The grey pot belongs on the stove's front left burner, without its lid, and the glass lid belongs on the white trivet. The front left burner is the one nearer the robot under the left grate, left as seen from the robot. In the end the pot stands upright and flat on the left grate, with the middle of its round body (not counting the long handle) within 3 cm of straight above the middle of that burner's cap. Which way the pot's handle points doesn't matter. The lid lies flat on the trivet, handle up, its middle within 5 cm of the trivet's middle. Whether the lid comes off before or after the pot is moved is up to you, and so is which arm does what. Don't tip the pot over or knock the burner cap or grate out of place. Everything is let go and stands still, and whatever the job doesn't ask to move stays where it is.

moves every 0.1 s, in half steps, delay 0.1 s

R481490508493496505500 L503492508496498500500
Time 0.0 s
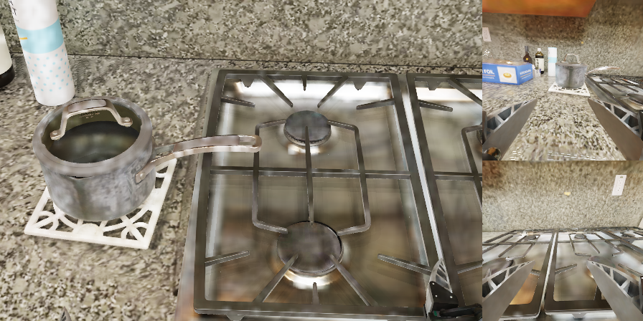C544 R567648360508518598600501492087e566656214 L444646345503512599600493497086e442655196

R460478515489490511500 L506484517494496501500
R428450529481482520500 L514460532490496501500
R405442536473478525500 L517452540484494502500
R398430542472476527500 L522432553484492502500
R398442542470474527500 L523430559480490501500
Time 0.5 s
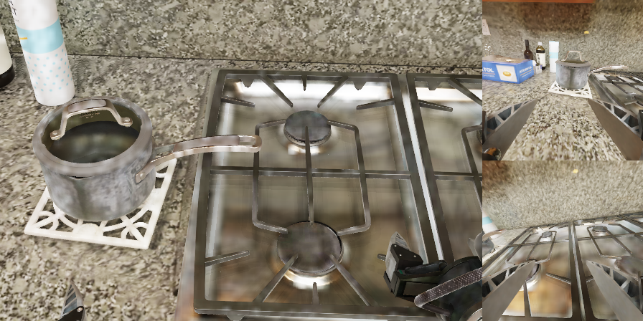C544 R552640365491534594599516503087e565658234 L446642352498524597600495503086e443658210

R390470543465476536495e580446653 L526434568482490502500
R367470548464478546495e518454649 L528440570484490502500
R358476553470488561488e472472613 L523460577487484508500e425442648
R358482553479498572490e445488570 L525460588495482509500e479444638
R377502547488508567485 L529466588501482508500e511454608
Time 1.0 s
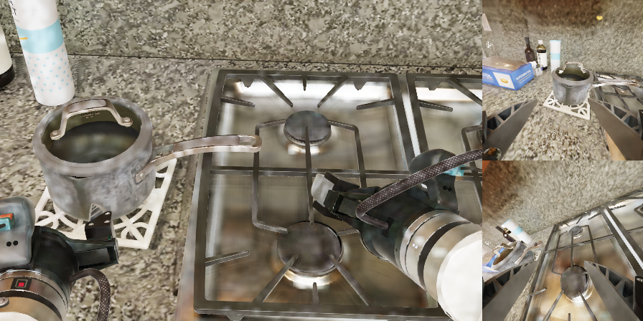C544 R526631376466542584584553508076e571652259 L451629368488535593599496515086e437653244

R394514543492512562490 L530480580503486506500
R390514541492510562485 L523488561503490504500
R398518540490510561490 L514492548503490504500
R418516530492508547490 L510494535502492502500e500474536
R439516523494506535494 L511496528502494502500e492474531
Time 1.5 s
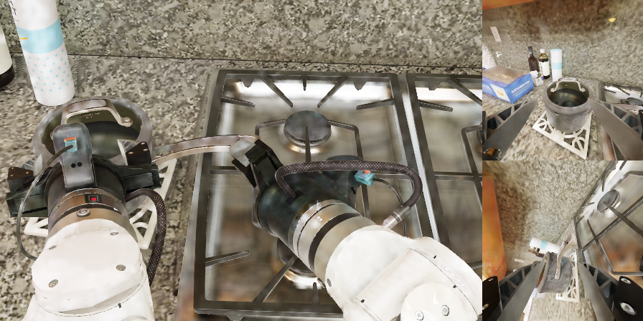C544 R498632387454524586543590497054e551654259 L457624384476532592597499526086e441645262

R462510517497504524495 L503494521
R472510511496502516500 L506498515
R487506504499502508500 L501498508
R494500501
hold
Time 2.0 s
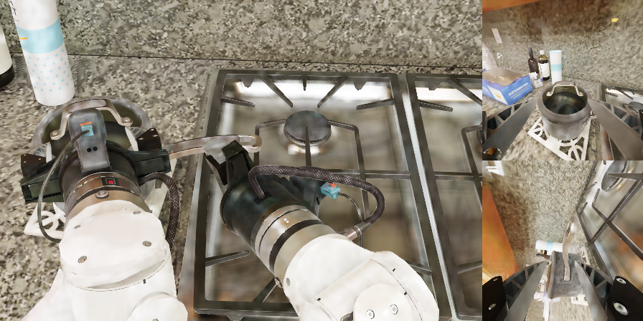C544 R491634390453518587527596494048e544654258 L458623388474531591596500528086e441642266

hold
hold
R490510519 L496504520
R481520538 L493512539
R473526555498502500500 L482522562
R468528565 L478528578498498502500
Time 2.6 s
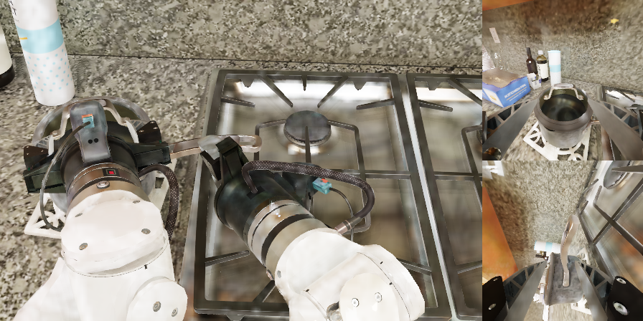C544 R488637397454518587527596494048e543652263 L457625395475530592596499527086e441639269

R467522558 L475526567
R471520551 L484522550
R479512536 L488514533
R485508524 L491510523
R494506513 L496506514500498500460
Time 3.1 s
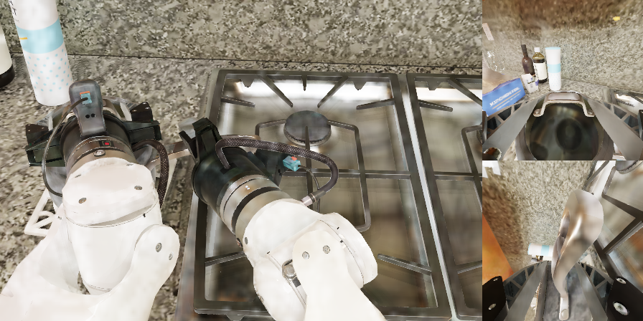C544 R482640408454519587527596494048e540647271 L453629407473531591596500528086e441633274

R498502504 L499504506500500500460
L502502502500500500460
L498502500500500500460
L500502500500500500460
L500500500500500500460
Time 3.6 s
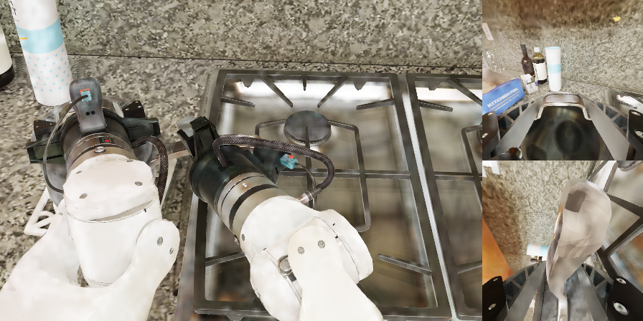C544 R481641409454519587527596493048e540646272 L453629408473531591596500528069e441632275

L500488500
L500478500
R500498500500500500460 L500448500
R500500500500500500460 L500422500
R498500500500500500465 L500402502
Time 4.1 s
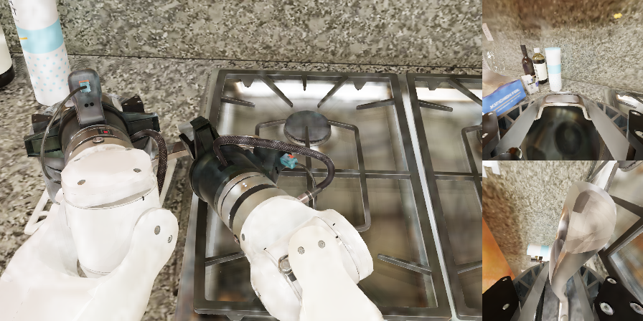C544 R481640409454519587527596494025e540646272 L453625408473533591596501528069e442631276

R498500500500500500485 L502406500
R498496500500500500486 L500418500
R498494500500500500486 L502430500
R498476500 L500450500
R498460500 L500460500
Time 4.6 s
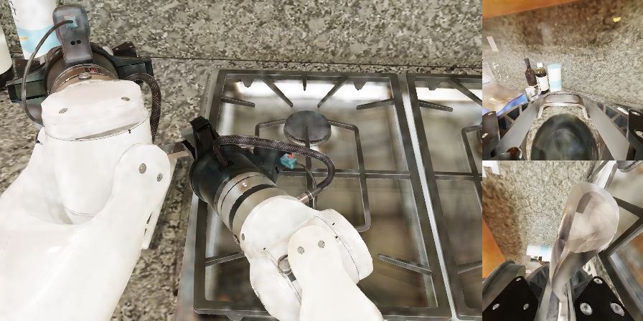C544 R481640409455520587527596493015e540645273 L453607408473532591596501528069e443624281

R498440502 L498474500e487478508
R498422504 L500476500e483478508
R498424504505500505490 L498482500
R498440502506500503490 L500486500
R498464500e507496509 L500492500
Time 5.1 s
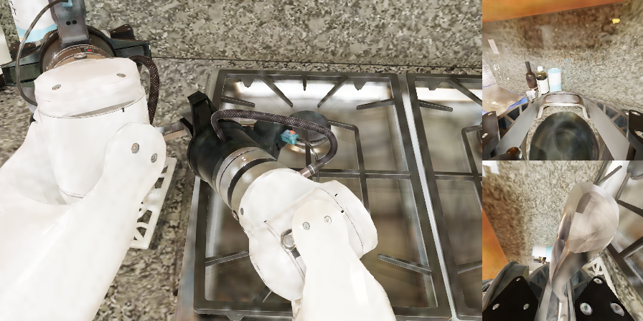C544 R481632409455521587528596492015e539644275 L453603408473532591596500528069e442621283

R498472500e507498507 L500492500
R500478502 L500492500
R500478502 L500492500
R500478502 L500492500
R500478502 L500492500
R500478502 L500492500
R500478502 L500494500
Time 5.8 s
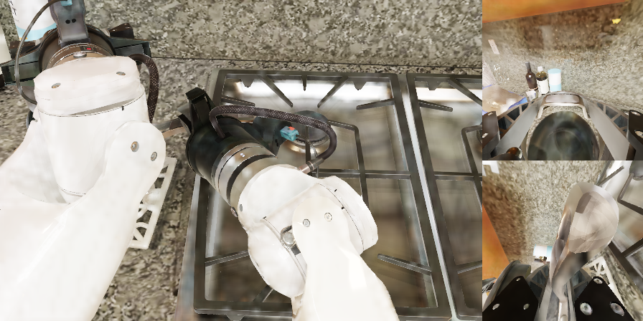C544 R481630408455521587528596492015e539643275 L453602408473531591596500528069e442620283

R500480502
R500488502
R500494500
hold
hold
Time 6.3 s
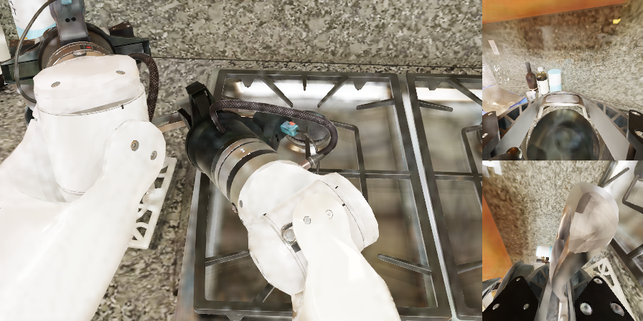C544 R481628409455519587528596493015e539643275 L453602408473531591596500528069e442620283

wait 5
R517500494
R534502488
R567504478
R587506468500502500490
R608502461500504500490 Le484490502
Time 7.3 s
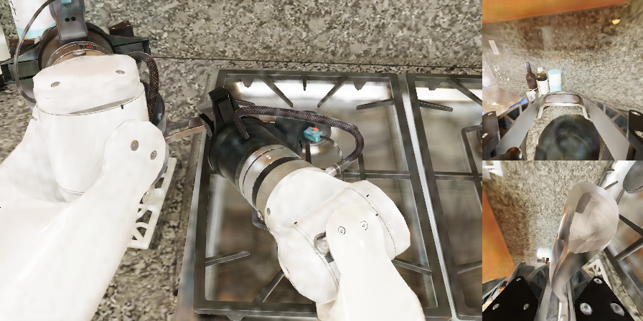C544 R490628405455519587527596493015e543646272 L453602408473531591596500528069e441620283

R614502456500504500490 Le482488502
R620500457 L498514498
R620502457500504500490 L502534498
R621504455500506498490e536520456 L502570496
R619504454e533516458 L502590496
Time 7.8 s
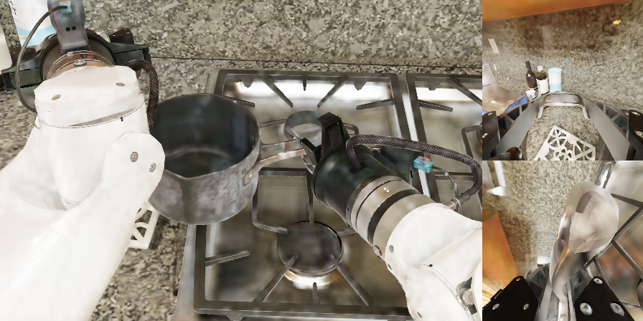C544 R519628394457519588527596493015e555653262 L453606408473530591596499529069e439621281

R617504454500504500490 L503608494
R618504456 L501610494
R595510464498504498490 L501612492
R576516473 L501610494
R538524483 L499594494
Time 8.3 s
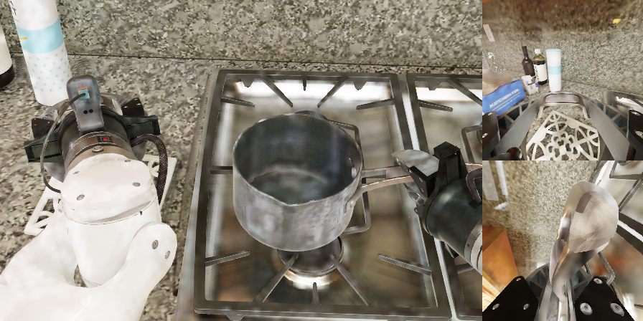C544 R546629384460519590527596492015e564656253 L453630407473530591596499528069e436630275

R521528493 L499574496
R504532497 L498552498
R504534499e515502480 L498542498
R502530500e516502482 L498532500
R502526500 L498526500
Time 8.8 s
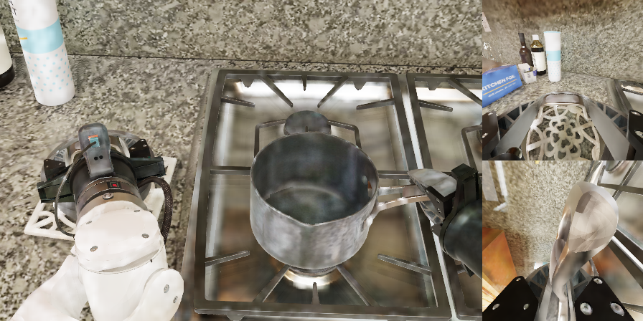C544 R550634382461519590527596492015e566657248 L453644406473531591596499528069e436634272

R500518500 L498516498
R502510500 L500510498
R500506500500500500540 L500506500500500500518
R500506500500500500540 L500506500500500500518
R502512498498500500531 L500508498498500502516
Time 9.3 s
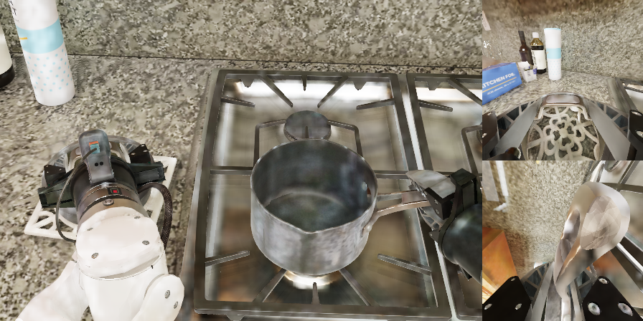C544 R549635382460517590526596493033e567657247 L453645406473530591596499529077e436635271

R502520498494500499510 L500510498
R504522499 L500508498
R504520500 L500510498
R504520500 L500510498
R513520479496502498520 L507498479
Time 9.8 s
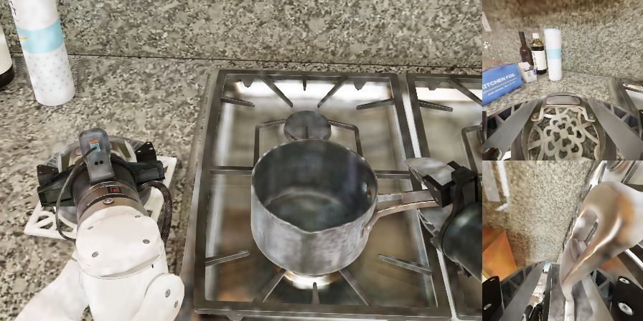C544 R549634382460517590526596494053e568657246 L453645406473530591596500529086e436635271

R521520458496502498520 L513486457
R532518435496500498512 L522470434
R536516422 L528460419
R532518435494500497500e528498437 L526466435e504530470
R522516456494500497500e530494451 L520480456e509524477
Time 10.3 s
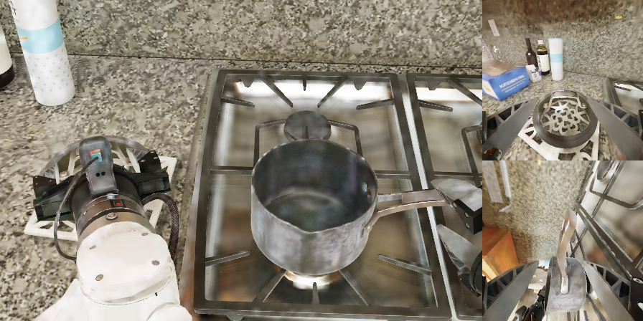C544 R555634369460516590525597494073e569658237 L456637393472531591596501529086e434638267

R515518480 L507498477
R509520493 L505506493
R506518499 L502512498
R506518499 L502514498
R504520499 L500514498
R504520499 L500514498
R506520501 L500514498
R506520501 L500514498
R504520500 L500514498
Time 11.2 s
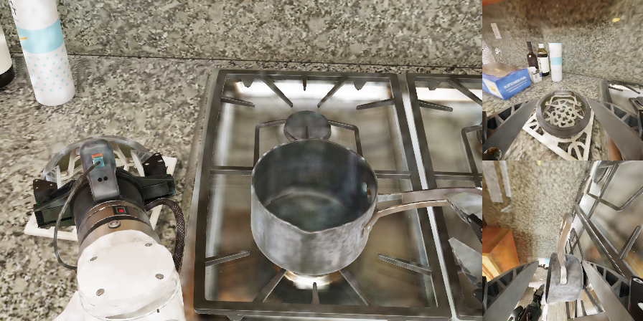C544 R556633365460516590526596494073e572657232 L458634389473530591596500529086e435641264

R504522499 L500510500
R504522499 L500506500
R504522499
R504520500
R504520500
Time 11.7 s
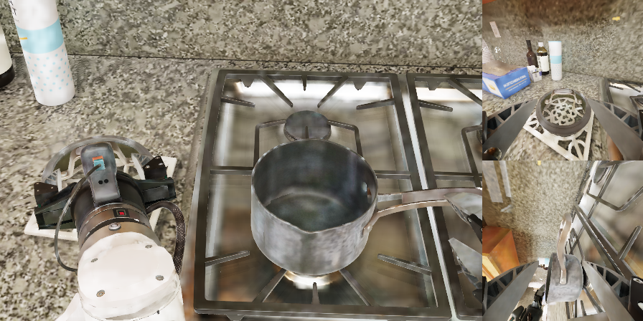C544 R557634365460517590526596494073e573657232 L458635389473531591596500529086e435641264

R504516500
R502516500
R502514498
R502514498
R502514500
R502512500
R502514500
R502514500
R502512500
R502512500
R502512500
R502514498
R502514498
R502510500
R502510500
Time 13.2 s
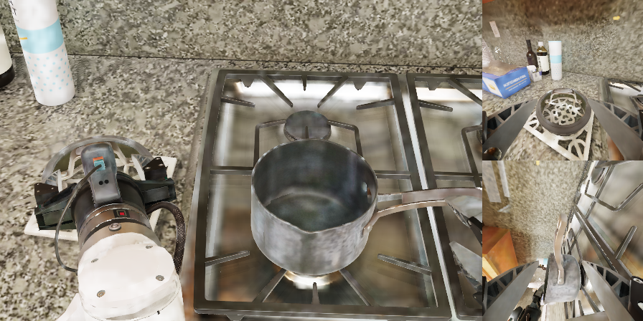C544 R557635365460518590526596493073e573657231 L458635389473531591596500529086e435641264

done
